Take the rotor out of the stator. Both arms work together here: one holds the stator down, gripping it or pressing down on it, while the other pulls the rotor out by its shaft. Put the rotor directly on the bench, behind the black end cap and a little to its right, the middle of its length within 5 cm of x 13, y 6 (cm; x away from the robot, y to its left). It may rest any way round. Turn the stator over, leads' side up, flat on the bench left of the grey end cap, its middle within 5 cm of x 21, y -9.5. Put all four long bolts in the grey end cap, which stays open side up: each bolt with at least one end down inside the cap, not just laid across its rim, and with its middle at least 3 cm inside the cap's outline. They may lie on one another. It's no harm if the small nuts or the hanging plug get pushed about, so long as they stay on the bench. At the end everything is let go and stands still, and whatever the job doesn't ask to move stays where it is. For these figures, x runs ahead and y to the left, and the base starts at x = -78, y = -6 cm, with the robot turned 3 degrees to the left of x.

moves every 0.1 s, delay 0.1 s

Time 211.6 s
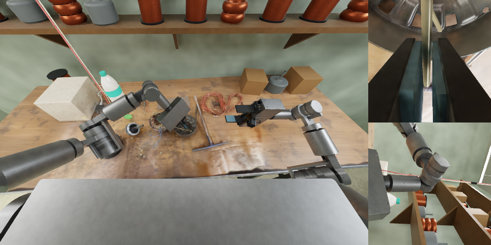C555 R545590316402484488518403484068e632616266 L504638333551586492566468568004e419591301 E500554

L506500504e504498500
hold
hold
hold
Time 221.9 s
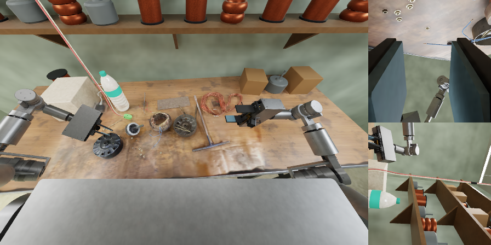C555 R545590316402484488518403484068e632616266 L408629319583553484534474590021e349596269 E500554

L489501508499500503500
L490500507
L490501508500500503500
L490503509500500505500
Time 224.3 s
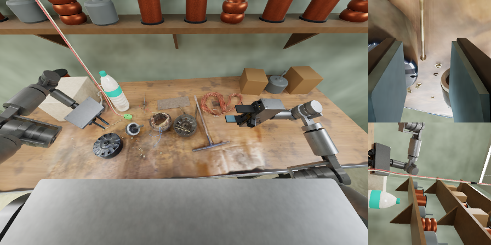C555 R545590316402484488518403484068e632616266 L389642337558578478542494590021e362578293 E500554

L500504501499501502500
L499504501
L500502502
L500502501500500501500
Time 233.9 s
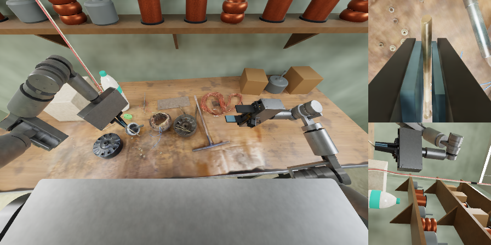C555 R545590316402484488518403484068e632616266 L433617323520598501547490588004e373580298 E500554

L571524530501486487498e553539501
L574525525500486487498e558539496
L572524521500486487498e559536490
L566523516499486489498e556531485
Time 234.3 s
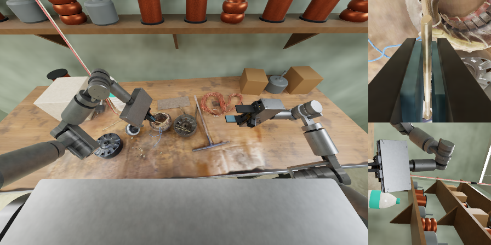C555 R545590316402484488518403484068e632616266 L463627337538592510523480595004e395596297 E500554

L561521509498487491498e555525483
L553518505498489492498e549519482
L542514501497492494498e539513484
L532510499498494496498e530508487
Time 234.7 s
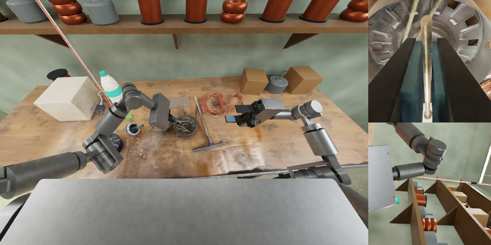C555 R545590316402484488518403484068e632616266 L487635342548586516502481598004e416606291 E500554

L519505498499496498498e517504492
L506502499e506501497
hold
hold
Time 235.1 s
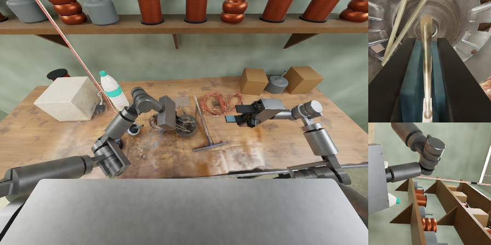C555 R545590316402484488518403484068e632616266 L494638341549585517496482598004e424608288 E500554

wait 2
L499506501
L499512502
L498514501
L499508500e485499505
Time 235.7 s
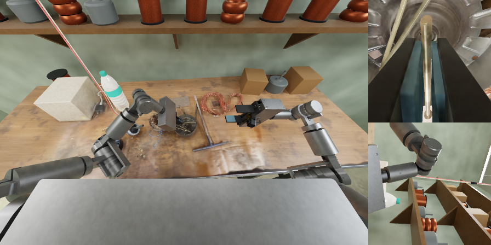C555 R545590316402484488518403484068e632616266 L494641342549585517496482598004e423609287 E500554

L500508500e484498506
L498512501
L499508500500501500522
L499502499500501500522
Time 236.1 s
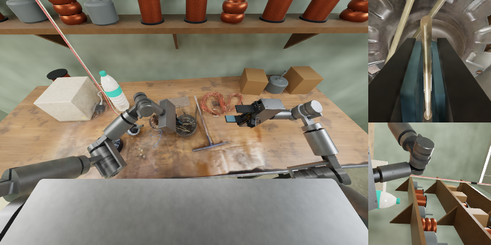C555 R545590316402484488518403484068e632616266 L494645342550585517496482598009e419609288 E500554

L500500500500500500511
hold
hold
hold
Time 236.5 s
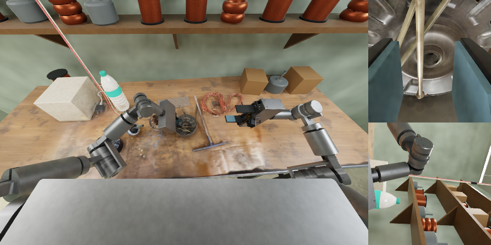C555 R545590316402484488518403484068e632616266 L494645342549585517497482598024e419609288 E500554

L499489499
L497479498
L490469495
L484463491
L480463488
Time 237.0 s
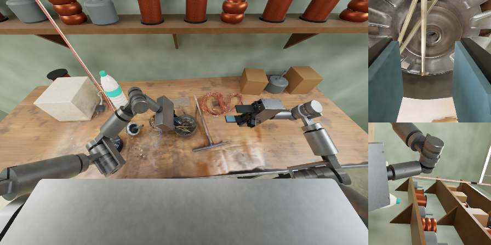C555 R545590316402484488518403484068e632616266 L491635340549585516497483598024e418607290 E500554

L477465486
L475467485
L474467485
L486481492
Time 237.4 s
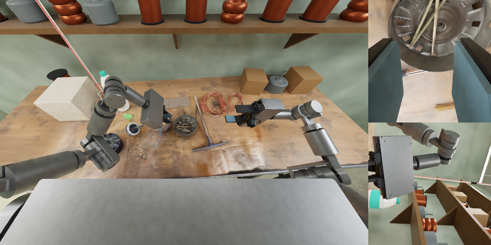C555 R545590316402484488518403484068e632616266 L480620333550585516497483598024e414605292 E500554

L498496500e503501499
Le504502498
hold
hold
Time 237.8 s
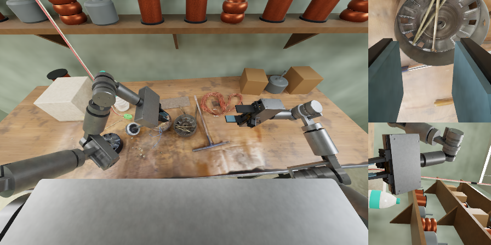C555 R545590316402484488518403484068e632616266 L478617332550585517497482598024e413604293 E500554

hold
L490503500498498500500e495502498
L466509499494495501500e484507495
L437516496490491503500e471511491
L415520491487487504500e460513487
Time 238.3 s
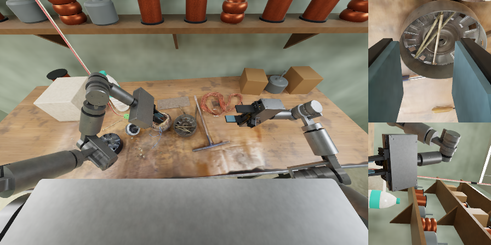C555 R545590316402484488518403484068e632616266 L467620332548587514492489599024e408606291 E500554

L404519483486485505500e455513483
L404515477488485506500e456510481
L414509475491487506500e461507481
L432505477494490505500e468504484
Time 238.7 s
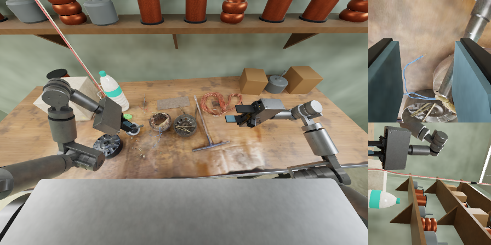C555 R545590316402484488518403484068e632616266 L428627323538592506472506596024e391611285 E500554

L459503485497494503500e481502489
L485501494498498501500e493500496
L498500499
hold
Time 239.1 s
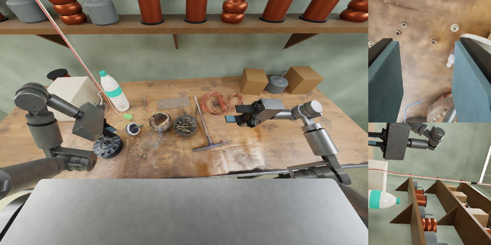C555 R545590316402484488518403484068e632616266 L413628317534594503465509593024e383612280 E500554

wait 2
L500501503500499500500e499500500
L499505511499497500500e497498501
L496510522499494500500e495497501
L492515531499491500500e493495501
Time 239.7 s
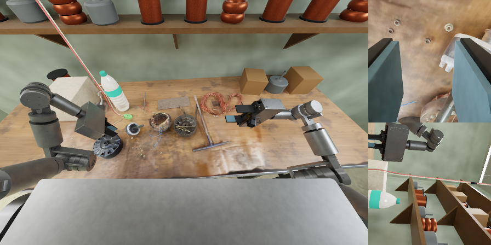C555 R545590316402484488518403484068e632616266 L413630321535594504461511592024e382612281 E500554

L486522536498489501500e490494502
L478527540499488503500e489493502
L470530539500488505500e489493502
L463533536500488507500e490493502
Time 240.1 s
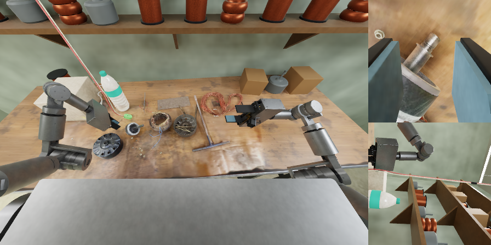C555 R545590316402484488518403484068e632616266 L405641338531595509446510583024e378609281 E500554

L460531531501490508500e491493501
L462527523501493508500e492494501
L468521515501495507500e494496500
L481512508501497504500e496498500
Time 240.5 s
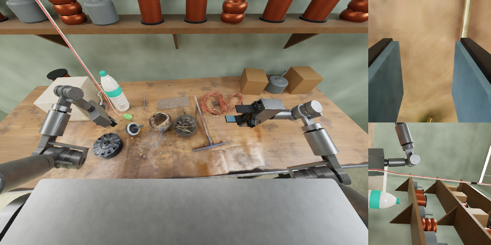C555 R545590316402484488518403484068e632616266 L389653350519597513434502575024e374607282 E500554

L494504502e499499500
hold
hold
hold
